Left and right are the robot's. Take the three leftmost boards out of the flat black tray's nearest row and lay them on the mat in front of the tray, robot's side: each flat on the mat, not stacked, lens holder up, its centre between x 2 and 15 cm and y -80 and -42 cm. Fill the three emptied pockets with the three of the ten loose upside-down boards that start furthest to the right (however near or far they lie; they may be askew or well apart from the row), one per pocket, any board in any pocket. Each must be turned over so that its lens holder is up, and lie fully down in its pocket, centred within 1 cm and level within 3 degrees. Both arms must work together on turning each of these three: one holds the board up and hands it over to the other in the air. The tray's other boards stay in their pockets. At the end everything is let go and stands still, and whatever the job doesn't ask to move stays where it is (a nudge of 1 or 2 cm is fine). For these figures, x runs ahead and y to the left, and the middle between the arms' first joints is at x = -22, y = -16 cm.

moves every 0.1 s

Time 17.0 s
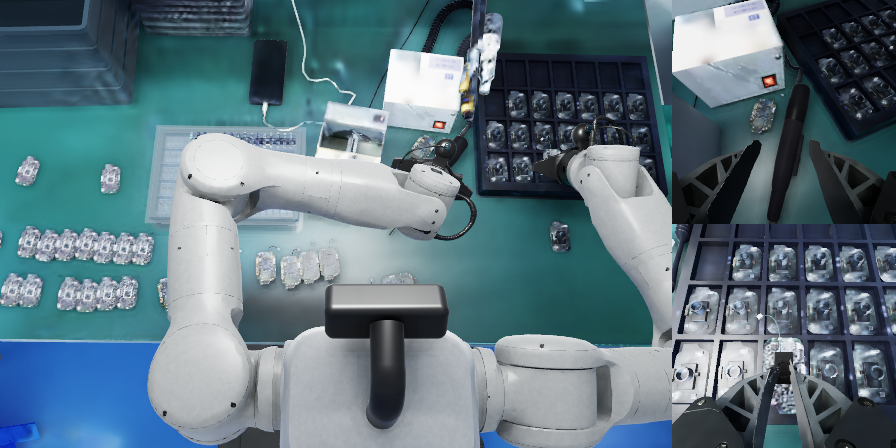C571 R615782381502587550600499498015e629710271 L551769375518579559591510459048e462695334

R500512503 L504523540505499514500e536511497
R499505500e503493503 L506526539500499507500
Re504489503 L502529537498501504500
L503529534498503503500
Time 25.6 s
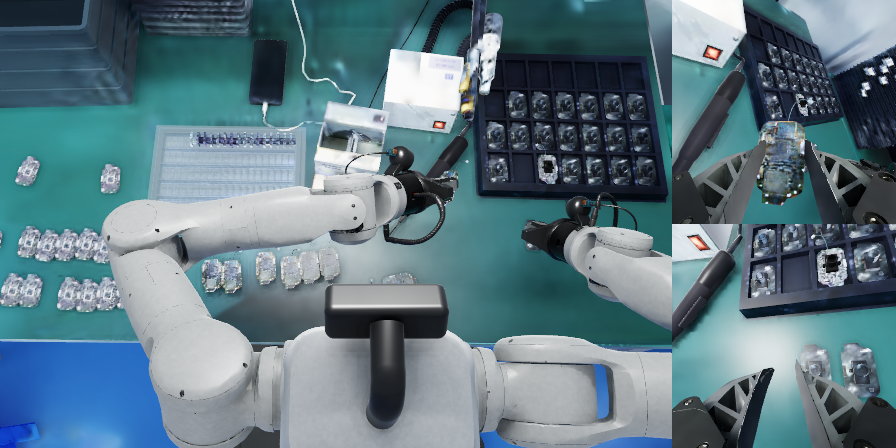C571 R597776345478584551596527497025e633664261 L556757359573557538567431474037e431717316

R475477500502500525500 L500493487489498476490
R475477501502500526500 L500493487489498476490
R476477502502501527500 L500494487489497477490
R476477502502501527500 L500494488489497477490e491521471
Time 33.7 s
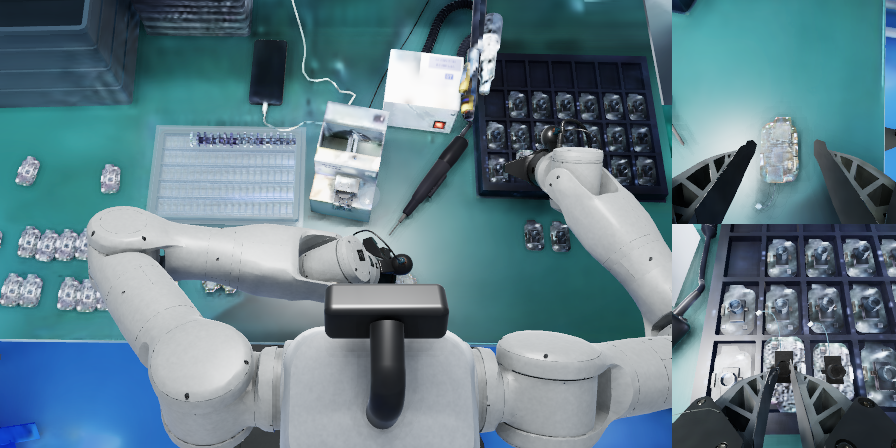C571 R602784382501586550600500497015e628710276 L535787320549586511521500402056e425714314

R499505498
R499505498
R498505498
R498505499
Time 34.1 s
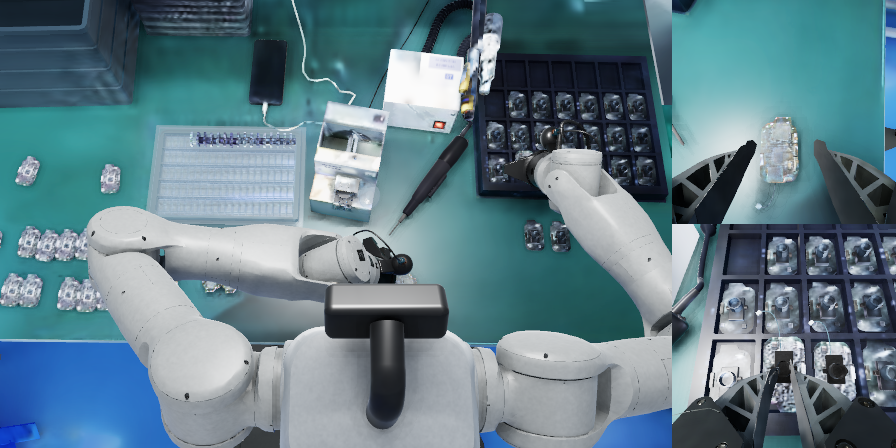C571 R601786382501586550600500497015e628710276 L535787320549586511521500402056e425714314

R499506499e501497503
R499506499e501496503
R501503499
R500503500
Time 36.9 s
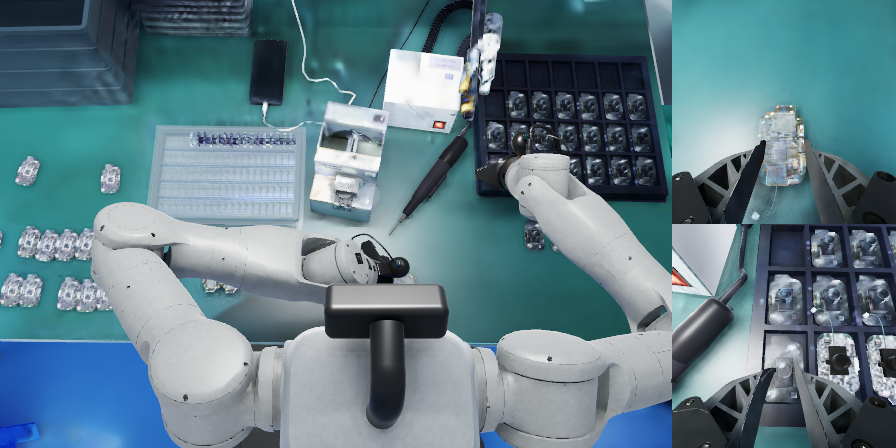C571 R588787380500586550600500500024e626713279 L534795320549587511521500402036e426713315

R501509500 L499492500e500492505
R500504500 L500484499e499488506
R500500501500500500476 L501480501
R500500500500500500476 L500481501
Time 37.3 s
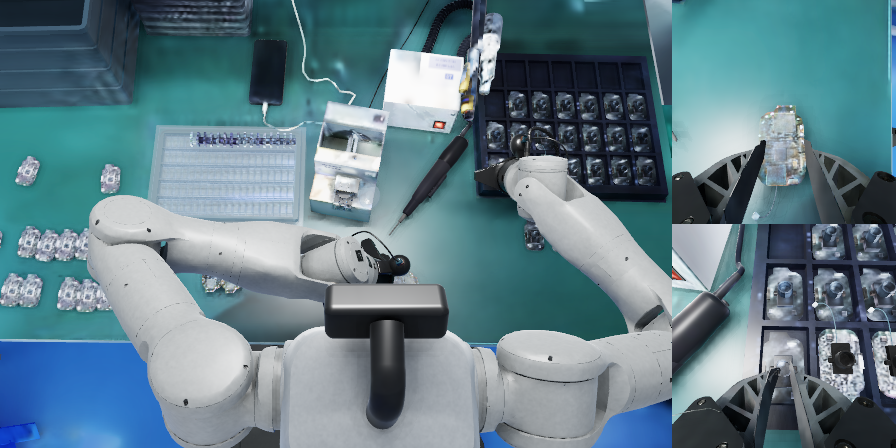C571 R588789380500587550600500499015e625714279 L534790320549587510521500402036e426710317

R500499500500500500486 L500488501
R500499500500500500486 L501495501
R500499500500500500486
hold
R500493501 L500489500
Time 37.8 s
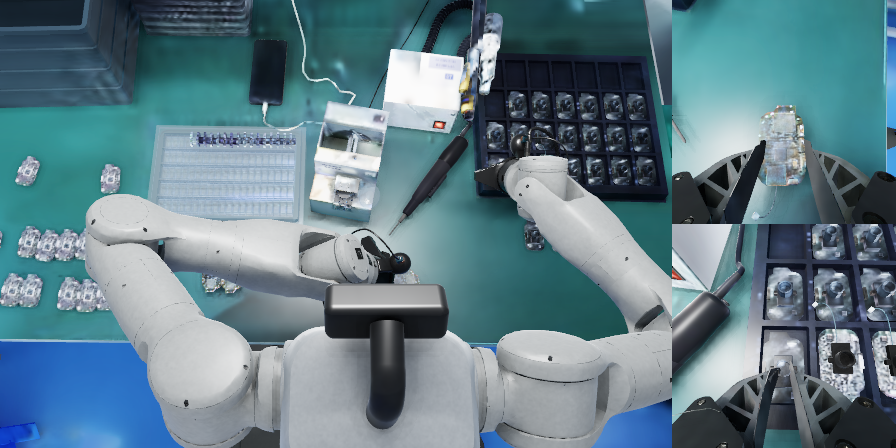C571 R588789380500587550600500499015e626714279 L534787320549587510521500402036e425709317

R500486501 L500480500
R501473495 L504470504496497495490
R502465487 L507467506492493490490
R504477469 L508472511490490487490
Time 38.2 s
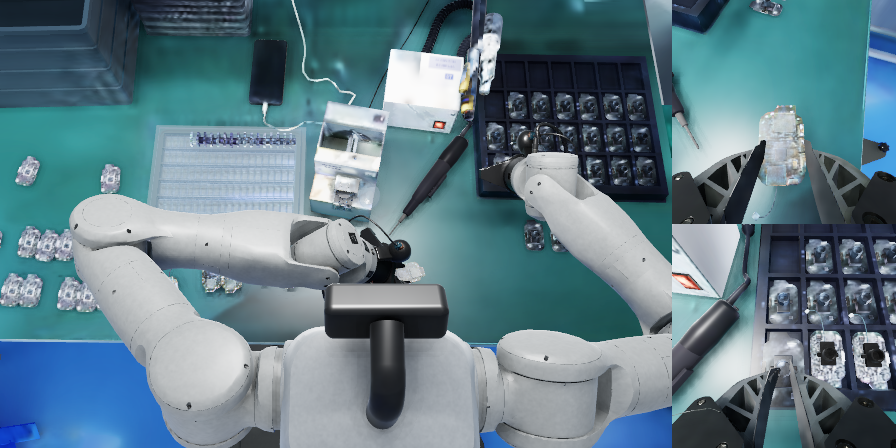C571 R589779376500587550600500499015e629707276 L536776321556582507527490404036e421706315

R503494452 L508480510489489485490e484495489
R502504441499500500490 L507487511488489485490
R501504441 L506490510488489486490
R502514447499500499490 L507491511487489486490
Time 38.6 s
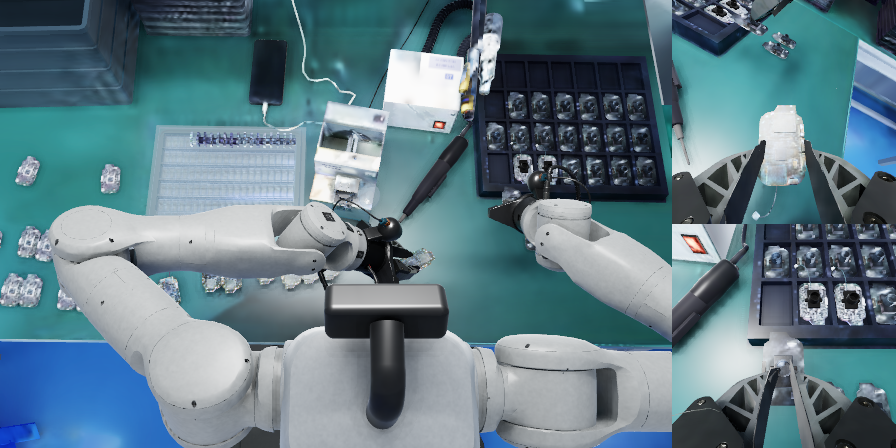C571 R590778358500586551600501498015e635691266 L540770325570571504535470411036e416705311

R502523454 L508492509487489486490
R499531472 L507492511487489486490
R499534488 L507491509487489485490
R499528497 L507492510487489485490e496515485
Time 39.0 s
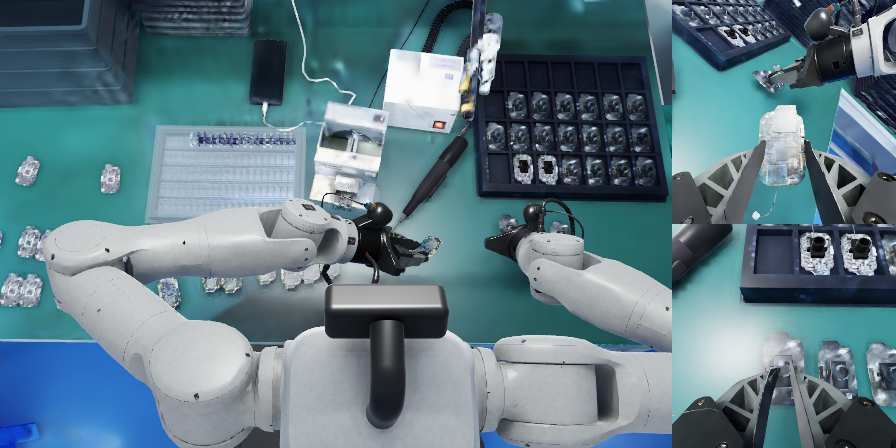C571 R591789346501586551600500498015e635688264 L543765329584555504539447425036e414708307

R501522498 L508492509487489485490e498517485
R501511500499501500514 L508492509487489485490
R501505499499501501511 L507492508487489486490
R501488501500500500509 L508492509487489486490
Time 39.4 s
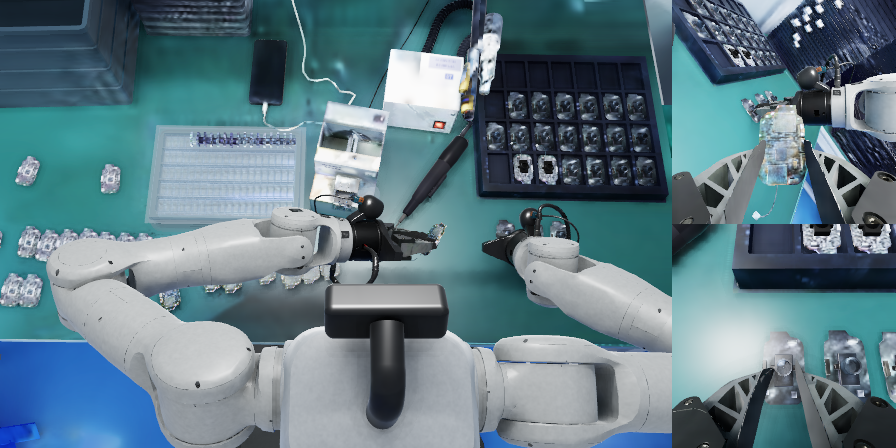C571 R591794345501587549600500498025e635691264 L547761333593535511535424444036e414715302

R501475501 L509491508487490485490
R495461504502500508500 L509492508487490485490
R489456503502500516500 L509492508487489485490
R489460504502500520500 L509491508487490485490
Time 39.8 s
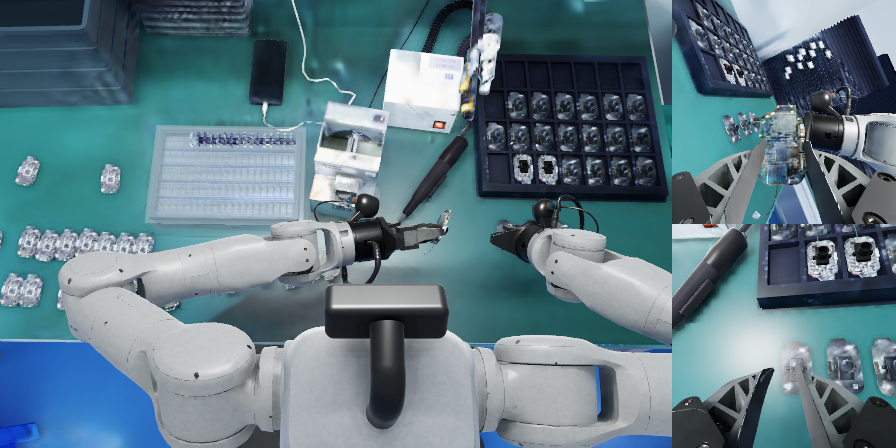C571 R588782345490587549599513497025e635678263 L550757337596519520525411462036e415720299

R485469503502500523500e494454498 L509491507487490485490
R487476502502500524500e493465500 L509491509487489485490e511524485
R488480500501500524500 L509491507487490484490e513525483
R488480499500500524500 L509491508487489484490
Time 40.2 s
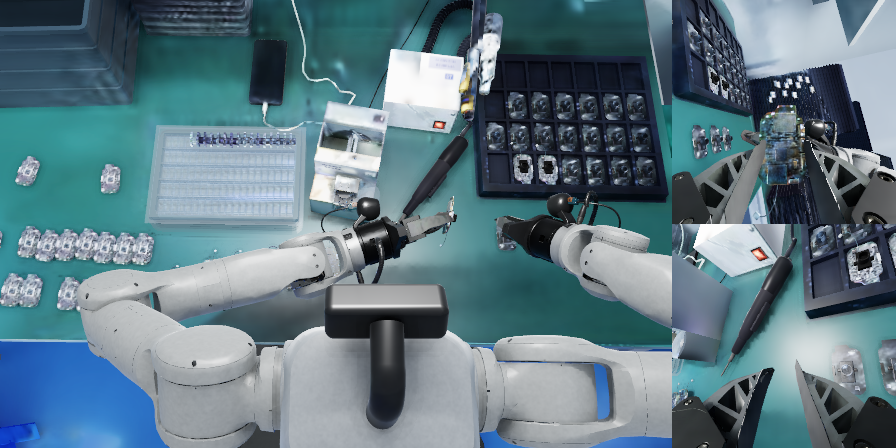C571 R579769345456574550586552498025e633664262 L554752341594500534506402483036e420729294

R488479500501500524500 L509492508487489485490
R488479501501501524500 L509490507487490485490
R488480501501501525500 L509491508487490485490
R486479501501500525500 L506495504492494491490
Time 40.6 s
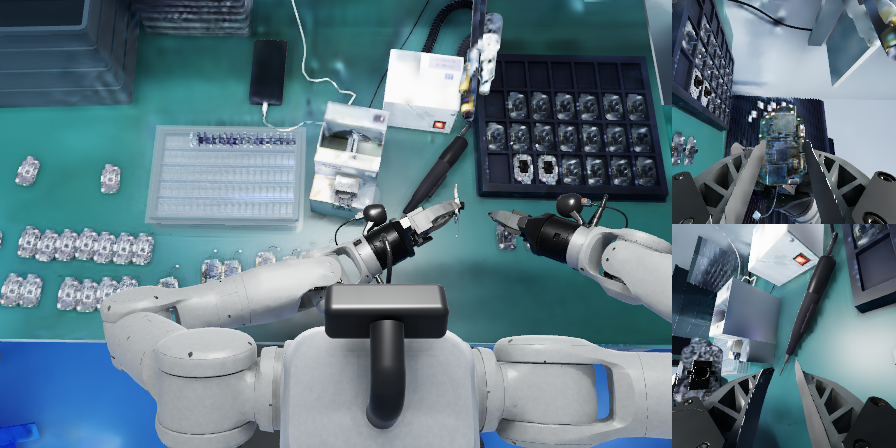C571 R572760345432553551561579499025e633665261 L557748345587489548488401500036e426736290

R487480500500500525500 L503499500497498497490
R486479501501501525500
R486480501501501525500
R487483499500500523500
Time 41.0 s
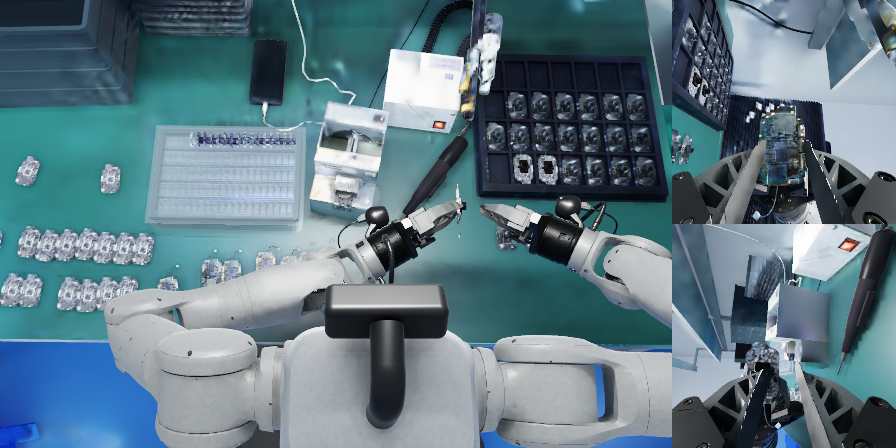C571 R566750345418524551528596500025e635673262 L557748345587488549486401501036e427737289

R489485499500500521500
R494493500500500512500
R499500500500500503500
hold
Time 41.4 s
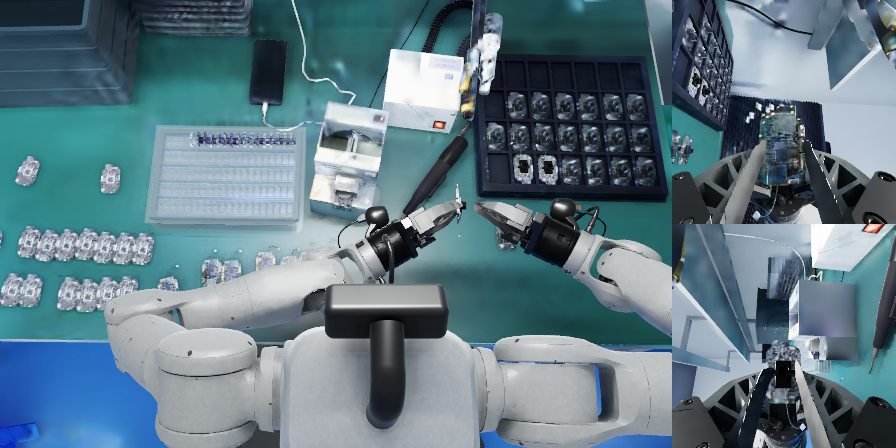C571 R564747345415512551514599500025e635678262 L557748345586488549486401501036e427737289

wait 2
R493501500
R485501500
R482500499
R485500500
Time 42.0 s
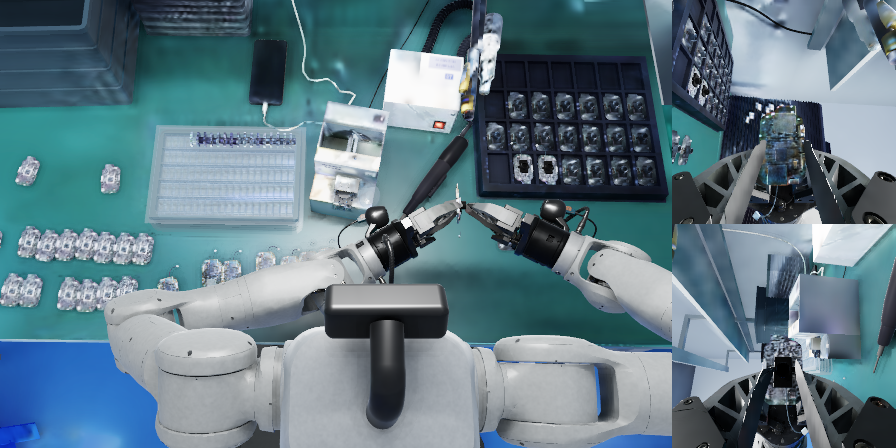C571 R559748345415513551514599500025e635679263 L557748345586488549486401501036e427737289

R492500501501500500474
R497499501501500501474
R499499500500500500485
R499499500500500500485
R499499500500500500485
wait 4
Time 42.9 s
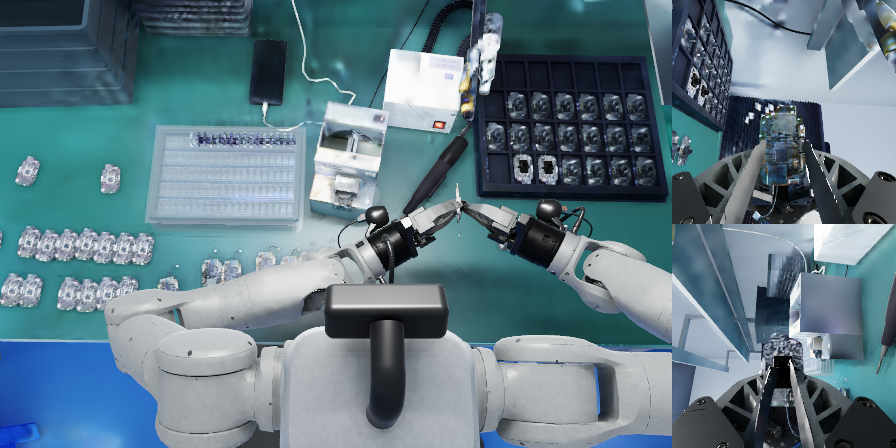C571 R558748345415512552514599500015e635680263 L557748345586488549486401501036e427737289

L500500500500500500521
L500500500500500500521
L500500500500500500516
hold
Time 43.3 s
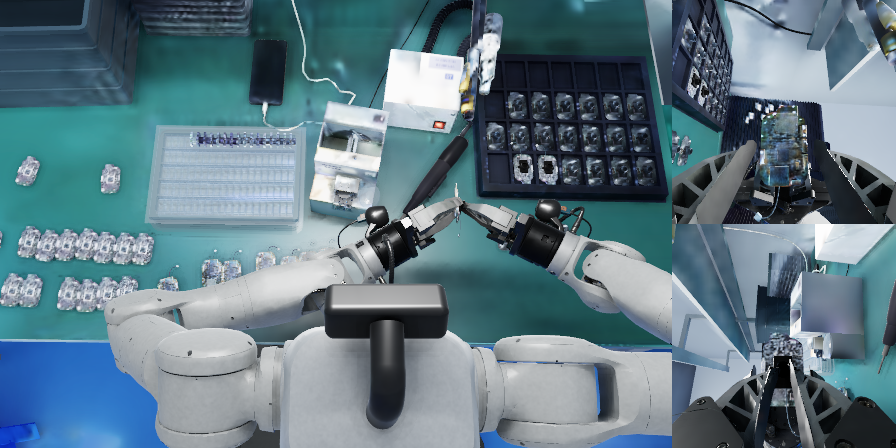C571 R557747345415512551514599500015e635680263 L557748345586488549486401501056e427737289

hold
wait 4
R513501502500500498490 L497501498
R524501503500500495490 L495501497
R529507512500500484490 L493501495
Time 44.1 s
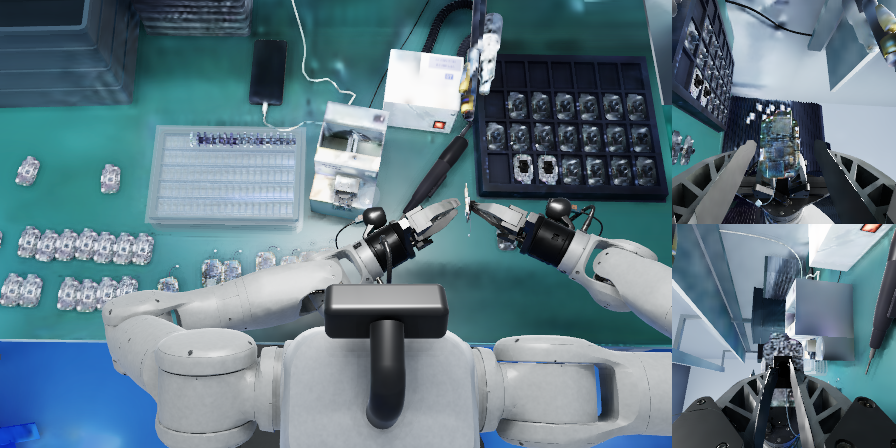C571 R563749346416518551521598499015e635677262 L556749345586488549486401501056e426737288

R527511520500500476490 L492500494
R522511524501500473490 L490500493
R516512523500500474490 L489500493
R513511522500500474490 L487500492
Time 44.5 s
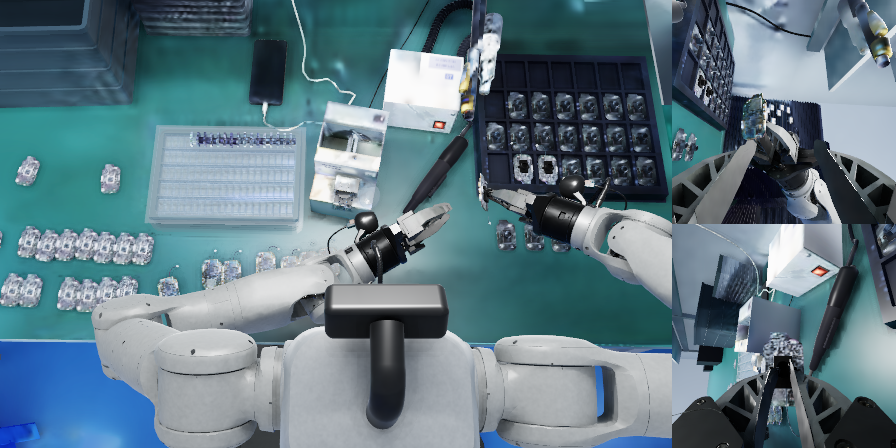C571 R573756354429549551556583498015e635673262 L552749342586488549486401501056e422735286

R513511522501499474490 L487500491
R512510523501499474490 L487499491
R512511524500499474490 L487498491
R512509524500499475490 L488498492
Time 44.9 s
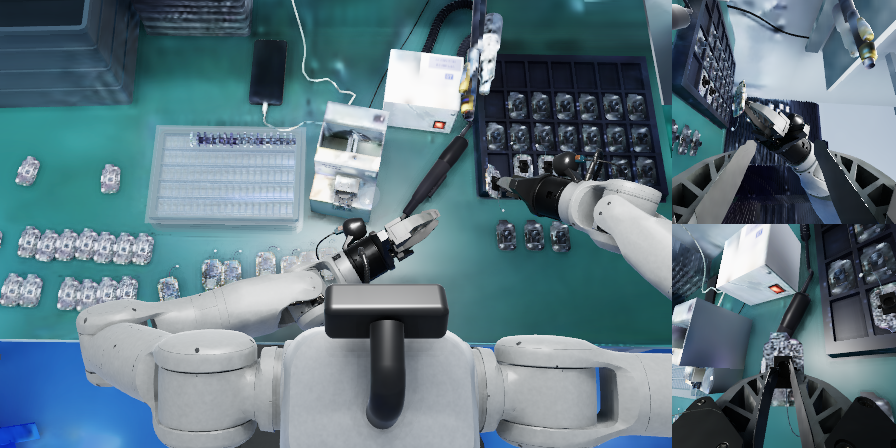C571 R580763363454573550584555497015e635680264 L547749339586488549486401501056e418732284

R512509524501500475490 L489498492
R511510524501500475490 L490498493
R510511525501499475490 L490498493
R511516527501499476490 L491498494
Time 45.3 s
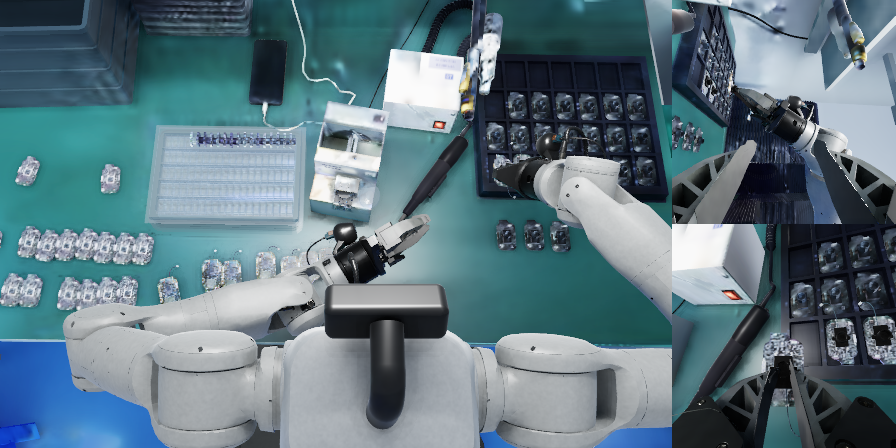C571 R586770372484585550598519498015e633699270 L543748337586488549486401501056e415730282

R511522528501500477490e478557527 L492498494
R506528521500500485490e480542521 L493498495e494497491
R501529515500500494490 L494498495e495497491
R503524510500500497490 L494498497
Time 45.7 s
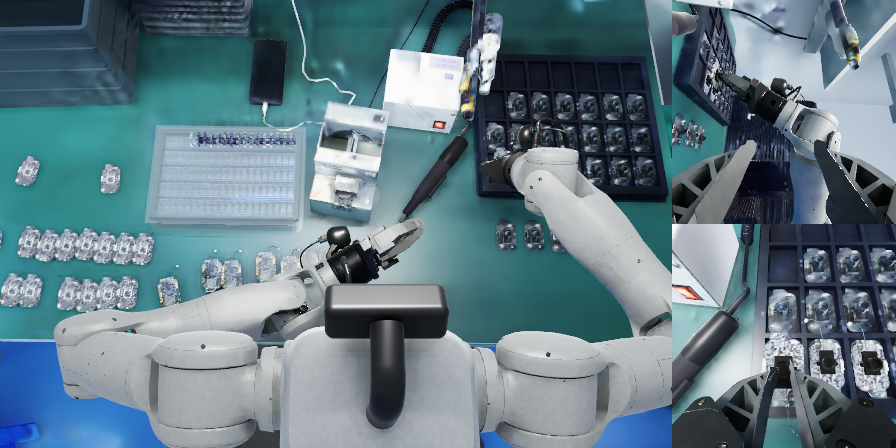C571 R589780380501586550600500498015e626714277 L540748335586488549486401501056e412728279

R500520506 L495497496
R500509504 L497497498
R500503501 L499498499
hold
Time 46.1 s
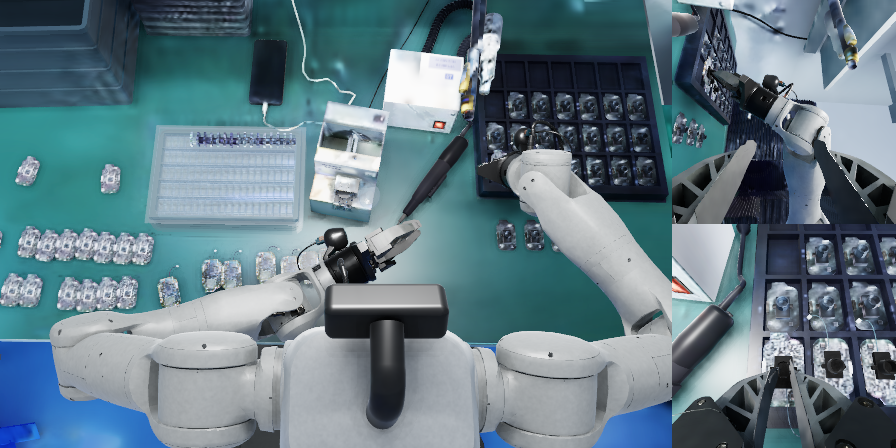C571 R589784381501586550600500498015e625716278 L539747335586488549486401501056e412727279

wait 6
R500501500
R500502499
R500503498
R500505497
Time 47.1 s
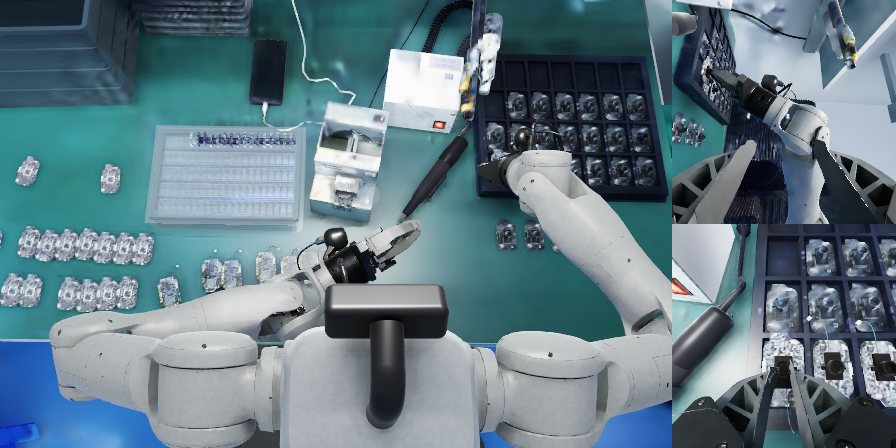C571 R589784381501586551600500498015e625716278 L539747335586488549486401501056e412727279

R500505497
R500505498e503494502
R500505499e503494503
R501503500
